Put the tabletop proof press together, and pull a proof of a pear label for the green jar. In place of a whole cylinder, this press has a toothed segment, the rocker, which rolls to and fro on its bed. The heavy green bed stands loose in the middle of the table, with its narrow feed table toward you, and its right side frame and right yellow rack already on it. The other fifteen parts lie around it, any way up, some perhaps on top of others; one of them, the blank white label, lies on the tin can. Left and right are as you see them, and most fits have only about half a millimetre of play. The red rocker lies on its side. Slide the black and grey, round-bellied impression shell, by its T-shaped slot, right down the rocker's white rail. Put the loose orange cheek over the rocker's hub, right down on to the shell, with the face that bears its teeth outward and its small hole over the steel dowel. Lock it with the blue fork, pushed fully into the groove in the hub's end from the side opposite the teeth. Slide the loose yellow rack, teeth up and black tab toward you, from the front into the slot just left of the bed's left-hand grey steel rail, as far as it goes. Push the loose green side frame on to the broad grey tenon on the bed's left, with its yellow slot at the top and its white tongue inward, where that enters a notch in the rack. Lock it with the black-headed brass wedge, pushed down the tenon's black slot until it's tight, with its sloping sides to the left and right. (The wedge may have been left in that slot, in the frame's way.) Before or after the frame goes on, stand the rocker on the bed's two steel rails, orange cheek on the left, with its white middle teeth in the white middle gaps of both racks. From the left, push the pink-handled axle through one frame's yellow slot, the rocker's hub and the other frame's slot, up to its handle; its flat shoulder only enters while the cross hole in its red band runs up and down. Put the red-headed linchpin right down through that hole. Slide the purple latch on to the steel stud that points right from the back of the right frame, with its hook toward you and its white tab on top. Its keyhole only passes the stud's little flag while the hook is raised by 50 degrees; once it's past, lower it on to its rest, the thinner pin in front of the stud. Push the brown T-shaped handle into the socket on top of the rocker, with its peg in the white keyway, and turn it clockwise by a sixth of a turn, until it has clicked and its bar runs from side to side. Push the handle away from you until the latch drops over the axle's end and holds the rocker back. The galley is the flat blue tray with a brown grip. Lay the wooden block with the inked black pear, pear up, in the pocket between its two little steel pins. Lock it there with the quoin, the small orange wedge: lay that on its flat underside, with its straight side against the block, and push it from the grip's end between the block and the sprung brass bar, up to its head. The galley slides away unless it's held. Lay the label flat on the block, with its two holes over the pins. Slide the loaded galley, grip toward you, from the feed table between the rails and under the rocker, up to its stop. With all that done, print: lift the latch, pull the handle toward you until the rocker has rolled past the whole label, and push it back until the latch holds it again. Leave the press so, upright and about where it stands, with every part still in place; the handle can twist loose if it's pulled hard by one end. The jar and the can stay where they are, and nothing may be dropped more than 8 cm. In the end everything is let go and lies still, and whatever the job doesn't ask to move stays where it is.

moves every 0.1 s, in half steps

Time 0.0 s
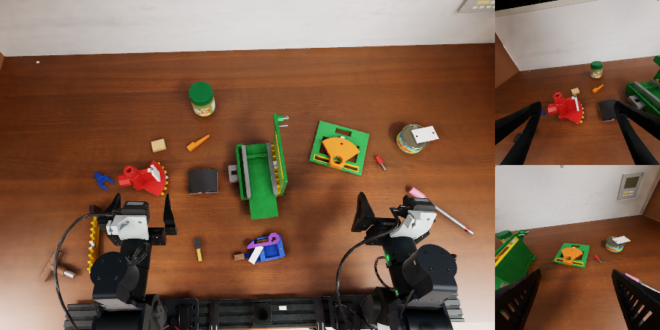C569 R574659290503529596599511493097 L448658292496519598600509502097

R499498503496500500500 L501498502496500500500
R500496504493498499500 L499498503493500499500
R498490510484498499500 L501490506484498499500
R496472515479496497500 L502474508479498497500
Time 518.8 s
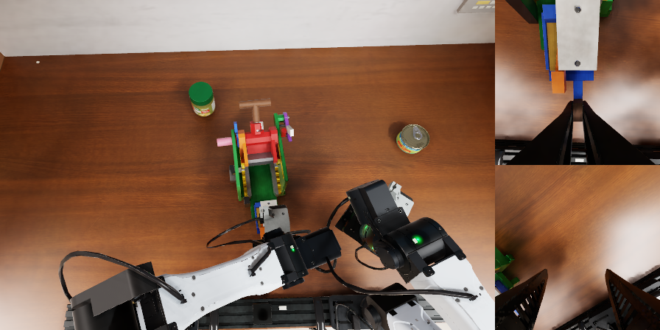C569 R565672275517594529580504441079 L518687267499596527599497512012

L495498509
L496498506
L497498504
L499496503
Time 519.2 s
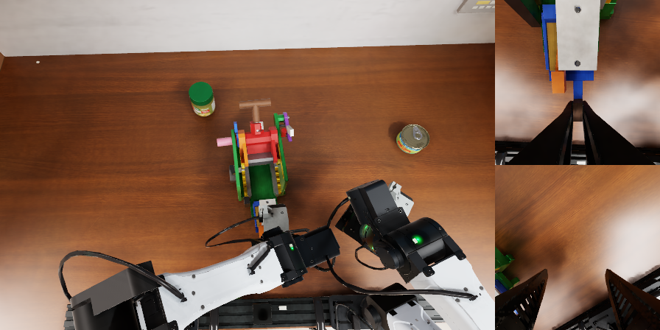C569 R565672275517594529580504441079 L517687268498596528599498512012

L501496502
L501496502
L501496502
L501496502
L501496502
L501496502
L501496502
hold
L502498504
L501498506
L501498511
L502500513502498499490
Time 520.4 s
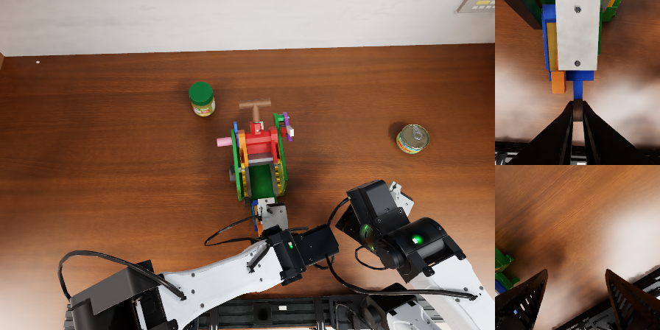C569 R565672275517594529580504441079 L517687269498596528599498513012

L502500514
L504500514
L505500515502502499490
L506500517
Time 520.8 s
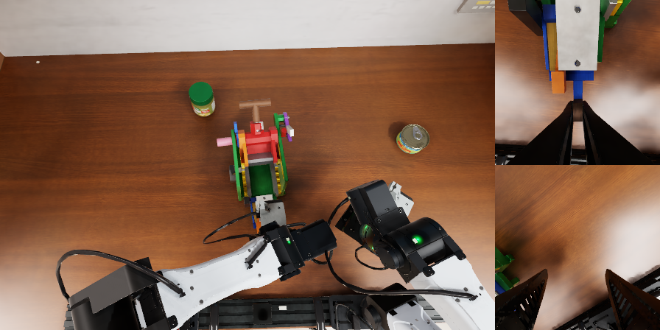C569 R565672275517594529580504441079 L516687271498596528599498514012

L507502519
L506502522
L505502520
L504500518
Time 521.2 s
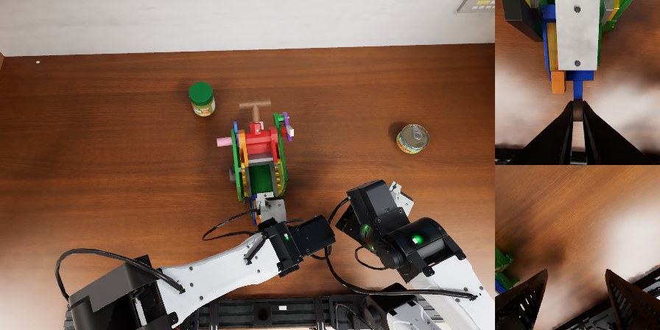C569 R565672275517594529580504441079 L517687272499596528599498512012

L503502521
L502502519
L503502516
L504502514
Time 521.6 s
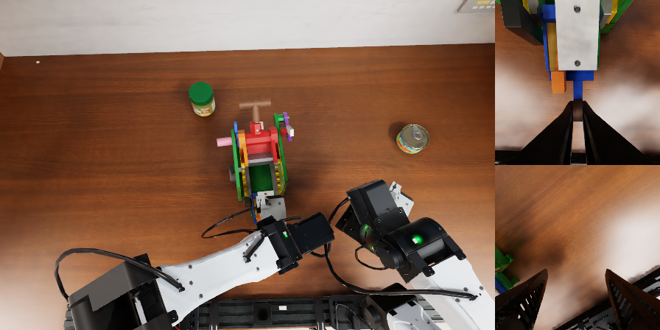C569 R565672275517594529580504441079 L517687273499596528599497511012

L504502514
L504502514
L502502510
L502500504
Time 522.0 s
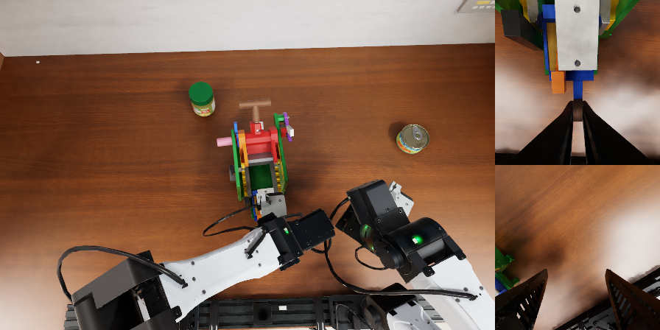C569 R565672275517594529580504441079 L517687275499596529599498512012

hold
hold
hold
L501500497498500501521
L501500497498500501521
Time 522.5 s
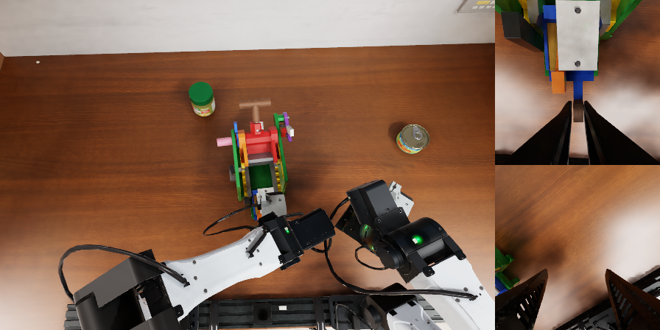C569 R565672275517594529580504441079 L517688275498596529599498513024

L505498497499500498515
L507494497
L507492497
L507492497
L507490497
L506488495
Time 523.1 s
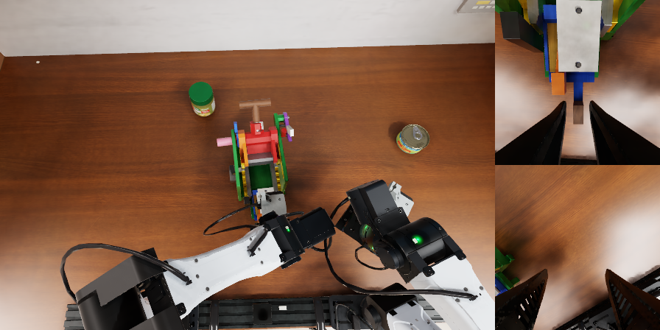C569 R565672275517594529580504441079 L517688275497596529599499513031

L504478494500502496500
L506468493503500492500
R493494499502496499500 L494452492504496489500
R488486497504492498500 L481438492505492487500
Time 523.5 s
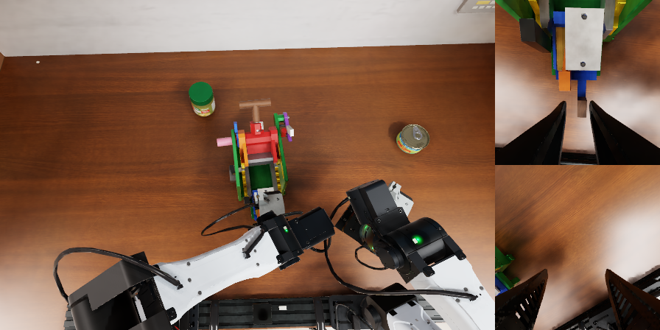C569 R565672275516594530581504441079 L515684275498596529599498515031

R474472492505484497500 L461436492506484488500
R467462487507480497500 L442442494505478491500
R473466489507484497500 L442460494502478495500
R471462490508482494500 L430470498502474499500
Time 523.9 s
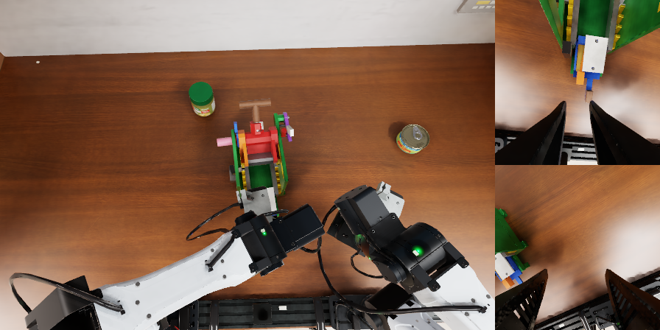C569 R558667273511593534588507452079 L509673274500595532597492524031

R467456487508478494500 L418478495499472503500
R464452488510476493500 L412478495499472503500
R464452488512476492495 L412474497501470502500
R463452487512476492495 L412472495501470502500
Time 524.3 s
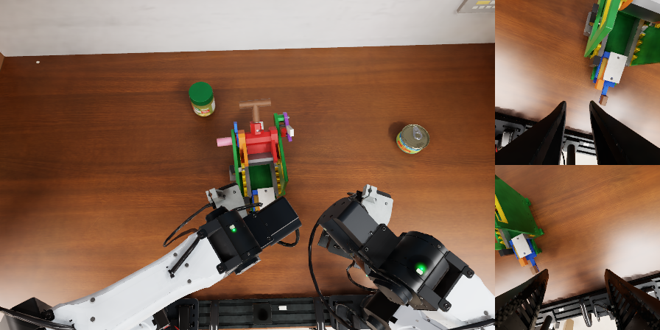C569 R551658271506592539595508468076 L497667275495595531592492538031

R464454490512478492490 L413476495501472502500
R464466490512478492490 L413476495501472502500
R464480490514478491490 L412478493501472502500
R466488489511478490490 L415478494499472503500
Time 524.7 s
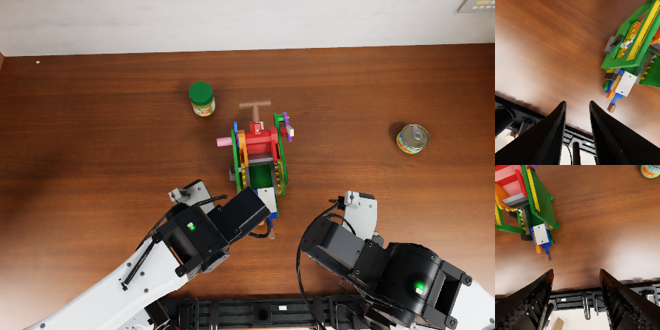C569 R542653268500590544598508484061 L483660275491595530584492553031

R462512489514474491490 L420478494499474503500
R455532488515470490490 L422476495499474503500
R469538490513476490490 L445480497502482499500
R481560489510478484490 L465484501504490498500
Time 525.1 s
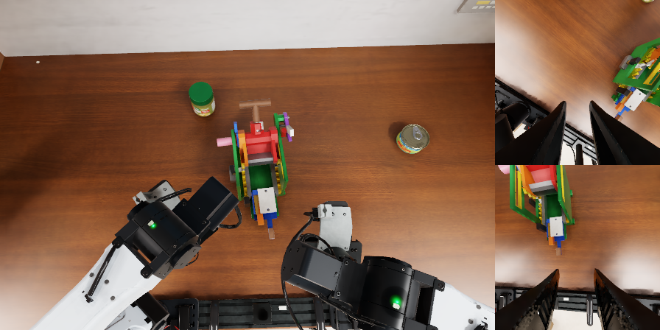C569 R533656266492587549600509501046 L471657275485595527576493565031

R478572491511478486490 L477486502504494498500
R476584487510474484490 L478486500502496499500
R479586488511472481490 L487488500
R479586488512470483490 L493492499
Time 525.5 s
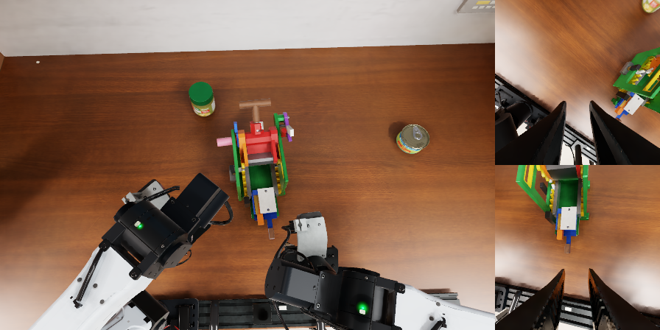C569 R525667265484584551599510514031 L469655275484595527573493568031

R481586487513468481490 L496496500
R498564490510478480490 L497496499
R503556496510480480490 L497496499
R496552502511482486490 L497496499
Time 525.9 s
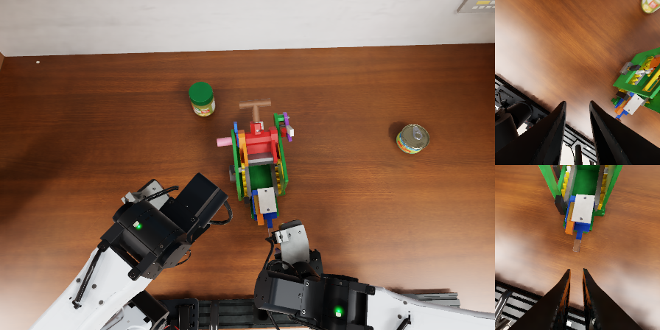C569 R519675264480583553596507526015 L468655275485595528573492567031

R496556502510480484491 L497496499
R504554500509482482493
R513540500508486483495
R515534504506488484495
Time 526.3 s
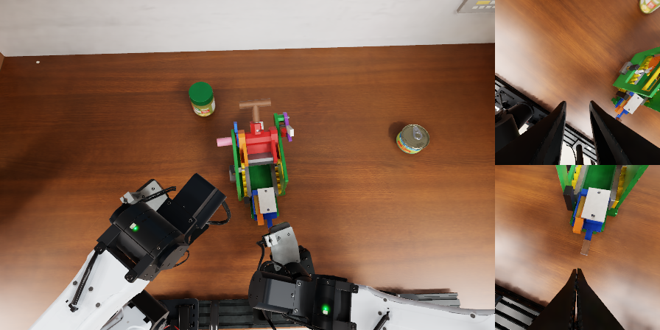C569 R516680264477582553594505533001 L468655275485595528574492567031

R512530507507490486500
R513532509505492487500
R518534509505492487500
R519532508503494488500
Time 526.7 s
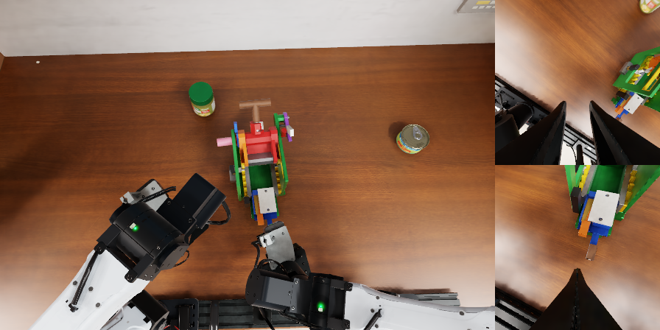C569 R513682265475580554593504536000 L468655275485595528574492567031

R522530509502494486500
R523526511500496487500
R522524509500496487500
R521524503499496489500
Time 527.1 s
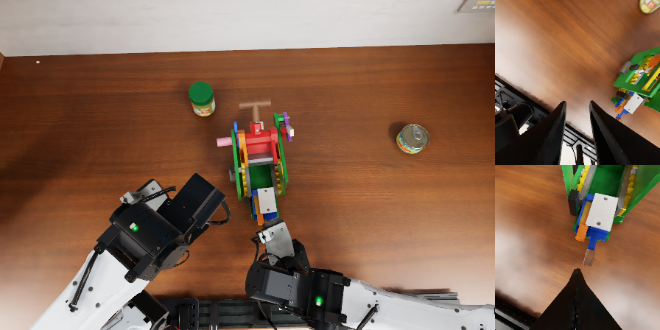C569 R514683268476580555593502537000 L468655275485595528574492567031

R519522498499496489500
R521522497498498490500
R522522496498498490500
R522522496498498490500
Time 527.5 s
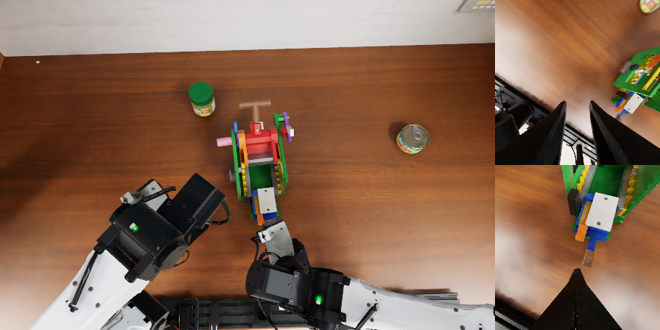C569 R514683268477580555593501538000 L468655275485595528574492567031

R518518496498498492500
R512512497
R506506499
R504504500
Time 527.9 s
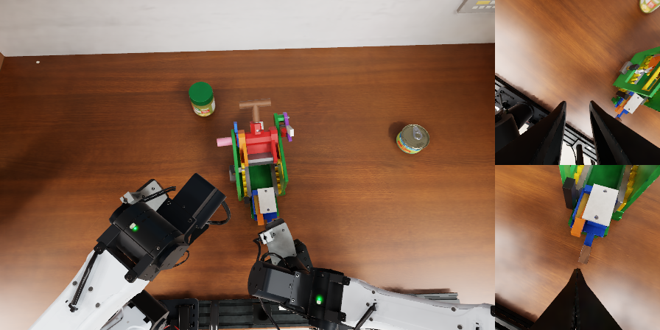C569 R516685267478581554592499539000 L468655275485595528574492567031

hold
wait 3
R499500503
R498500505
R497500512
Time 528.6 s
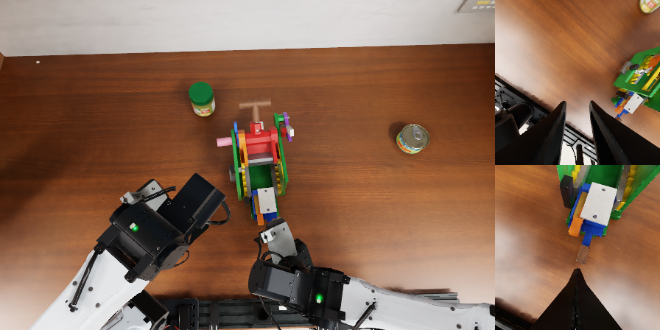C569 R517686268479582554592498538000 L468655275485595528574492567031

R495498518
R493498523
R491496522
R491496518
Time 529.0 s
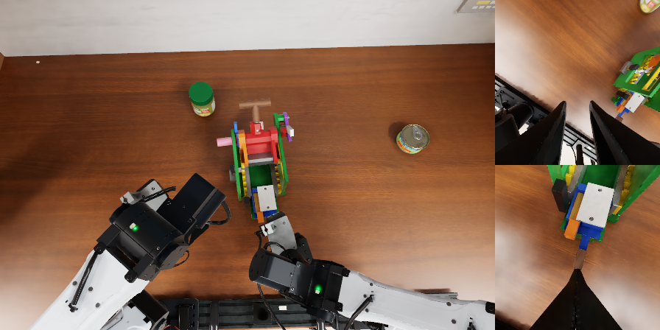C569 R517686271480582554593498537000 L468655275485595528574492567031

R490494516
R488492517
R487492519
R487490515
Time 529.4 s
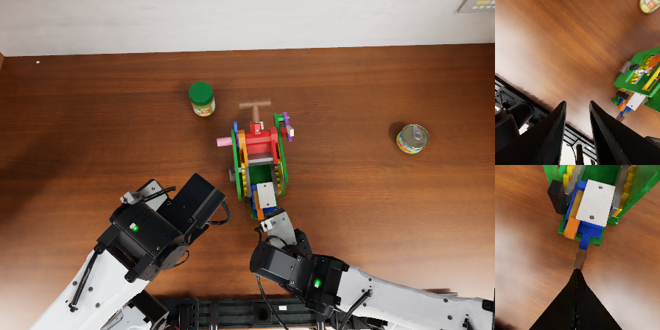C569 R517687273480583553592498538000 L468655275485595528574492567031

R486488518
R485486520
R484486518504500505500
R485484516506500504500
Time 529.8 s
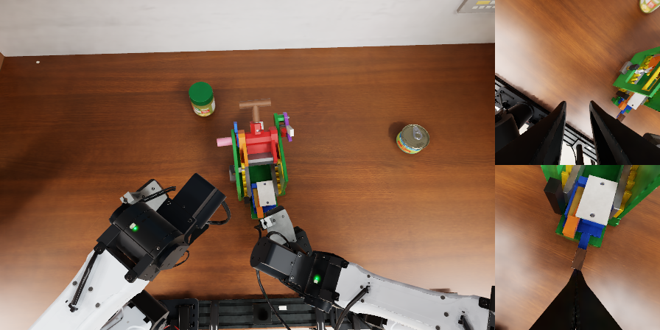C569 R517688274480583552592497539000 L468655275485595528574492567031

R484482514506500504500
R486482513505502506500
R484480514505502506500
R484480512505502506500
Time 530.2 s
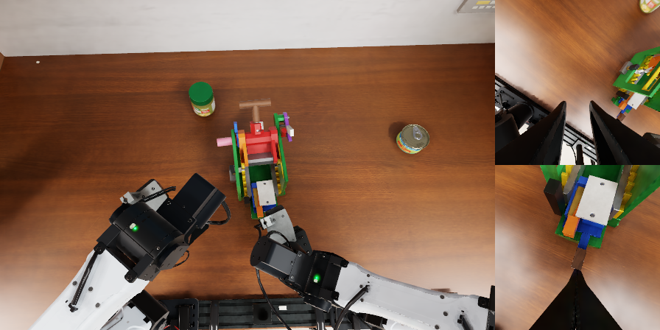C569 R517688275480583552592497539000 L468655275485595528574492567031

R485482511504502505500
R489484510504502505500
R494490507
R497496504
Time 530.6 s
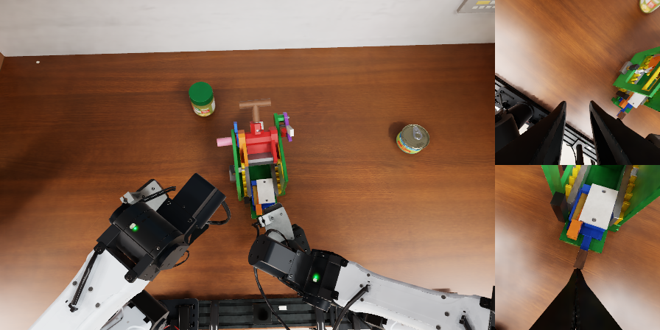C569 R516686275479582553592499539000 L468655275485595528574492567031

R499496503
hold
hold
hold
R500500504
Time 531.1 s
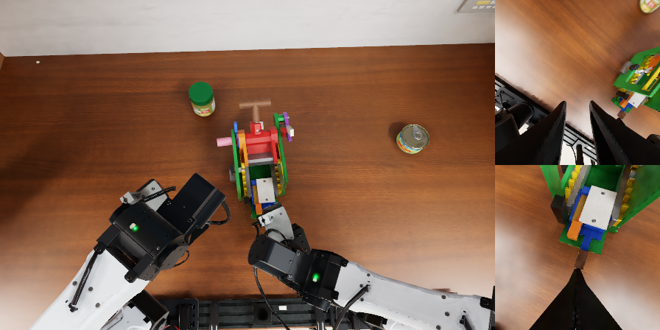C569 R516686276479582554592498538000 L468655275485595528574492567031

R498500510
R496500520
R497502521
R498504514
